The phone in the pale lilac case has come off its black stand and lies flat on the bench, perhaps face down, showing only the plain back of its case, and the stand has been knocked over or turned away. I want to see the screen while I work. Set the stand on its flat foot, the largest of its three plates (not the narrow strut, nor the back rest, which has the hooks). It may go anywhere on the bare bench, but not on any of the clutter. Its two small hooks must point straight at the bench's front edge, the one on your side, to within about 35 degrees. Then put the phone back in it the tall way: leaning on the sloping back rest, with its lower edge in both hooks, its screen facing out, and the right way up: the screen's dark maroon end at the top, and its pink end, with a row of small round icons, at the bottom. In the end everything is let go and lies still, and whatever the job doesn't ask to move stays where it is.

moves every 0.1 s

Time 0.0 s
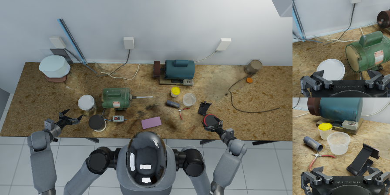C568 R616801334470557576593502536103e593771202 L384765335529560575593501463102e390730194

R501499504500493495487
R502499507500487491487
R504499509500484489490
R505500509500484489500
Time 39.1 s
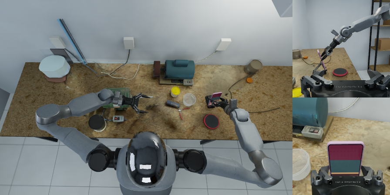C568 R637802375487571569599501517076e643714239 L510760344598516488488501401101e374702304

R501507498
R501507497
R501507497
R501507497
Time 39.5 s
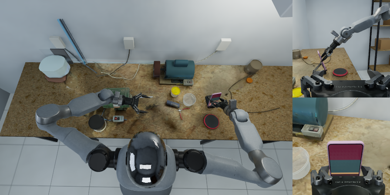C568 R637803375487571569599501517076e643714240 L510760344598516488488501401101e374702304

R501507497
R501508497
R501507497
R501508496
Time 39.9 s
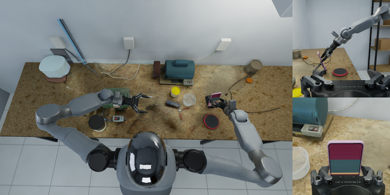C568 R637804375487570570599501517076e643714240 L510760344598516488488501401101e374702304

R502509495
R502511495
R502510494
R502510493e500504498
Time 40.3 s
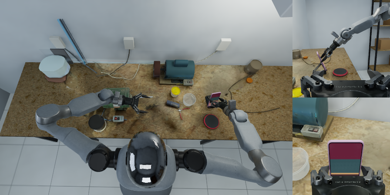C568 R637805376487569571598501517076e643714241 L510760344598516488488501401101e374702304

R502509493
R500500500500500500490
hold
hold
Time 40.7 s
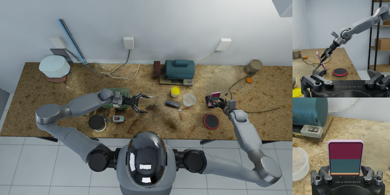C568 R637805376487569571598501517076e643715240 L510760344598516488488501401101e374702304

hold
R500501499500500500526
R500501499500500500526
R501502499499500500522
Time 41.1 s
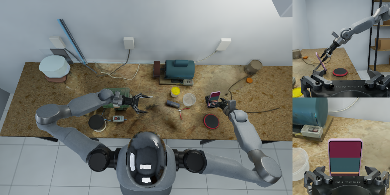C568 R637805376487569571598501517098e643715240 L510760344598516488488501401101e374702304

R500501499499500500507
hold
hold
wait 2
R503483487
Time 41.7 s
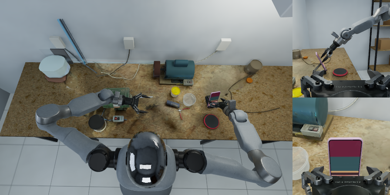C568 R637804374487570570598501518101e642715238 L510760344598516488488501401101e374702304

R506467473
R508457467
R505456467
R502472481
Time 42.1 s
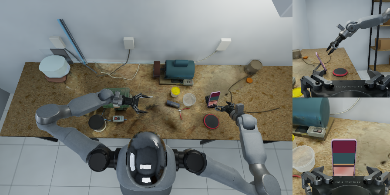C568 R640790362487570570599501517101e638718223 L510760344598516488488501401101e374702304

R501489495
R498500500
hold
hold
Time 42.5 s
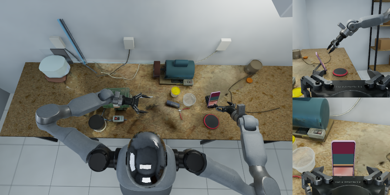C568 R640788362487570571599501517101e637718221 L510760344598516488488501401101e374702304

hold
hold
hold
hold
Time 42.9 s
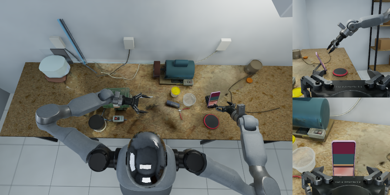C568 R640788362487570570598501517101e637718221 L510760344598516488488501401101e374702304

hold
hold
hold
hold
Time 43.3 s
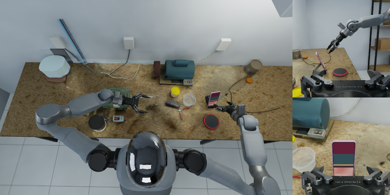C568 R640788362487570570598501517101e637718221 L510760344598516488488501401101e374702304

hold
hold
hold
hold
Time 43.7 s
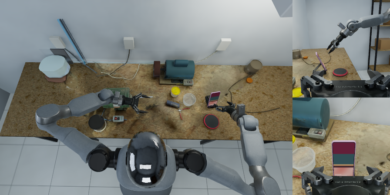C568 R640788362487570570598501517101e637718221 L510760344598516488488501401101e374702304

done
